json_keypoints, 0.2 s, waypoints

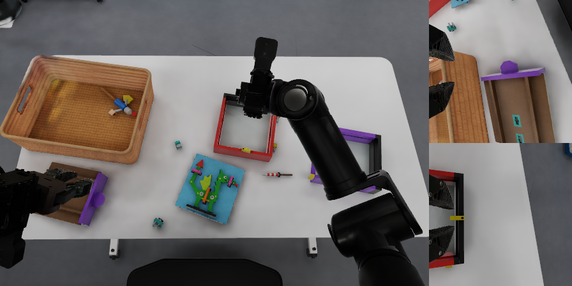R 618 -119 95, 49 -7 -87, -17 -99 -2, 25. L 347 297 161, 47 -16 -87, 34 94 0, 31. Camera 146 -6 872, 39 -1 -92, 2 -100 2
{"right": {"points": [558.4, -111.1, 199.5, 621.4, -96.8, 95.9, 613.8, -141.4, 95.0]}, "left": {"points": [290.9, 316.8, 265.3, 355.6, 321.4, 161.2, 338.4, 273.0, 161.0]}}

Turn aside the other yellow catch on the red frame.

{"right": {"points": [562.2, -111.6, 194.2, 625.2, -96.9, 90.6, 617.6, -142.0, 89.7]}, "left": {"points": [290.8, 316.6, 265.2, 355.5, 320.8, 161.1, 338.5, 273.1, 161.0]}}
